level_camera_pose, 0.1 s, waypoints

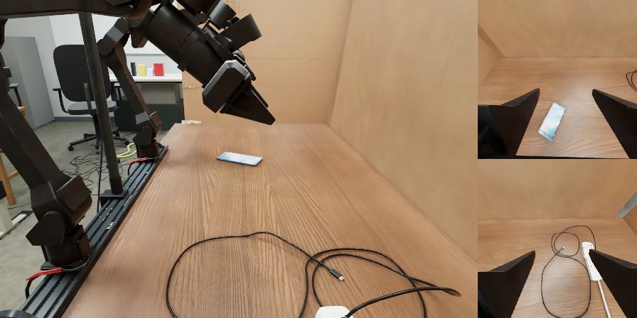R 37 95 430, 77 64 1, 1 1 -100, 86. L 39 95 921, 77 64 2, 1 1 -100, 86. Camera 397, 0 38 93, 100 0 0
R509524357577564501501501400086 L510524480577564502501501400086

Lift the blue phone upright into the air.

L512539483563578504494510401086
